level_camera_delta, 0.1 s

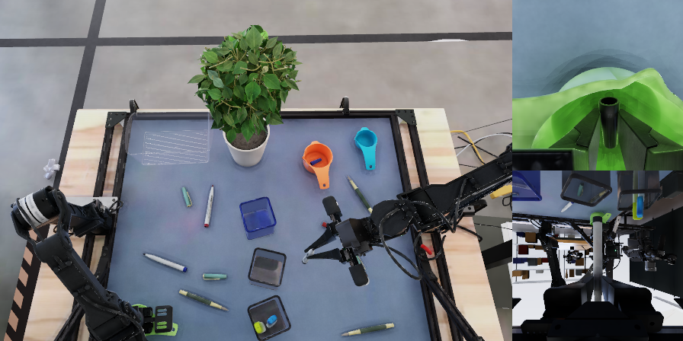R 121 778 164, -90 34 -27, 29 0 -96, 11. L -289 1018 39, -6 100 0, -99 -6 -8, 12. Camera 1035, 1 91 41, 100 -1 0

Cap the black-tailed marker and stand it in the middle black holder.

R500500500498500501489 L500496500500500500488
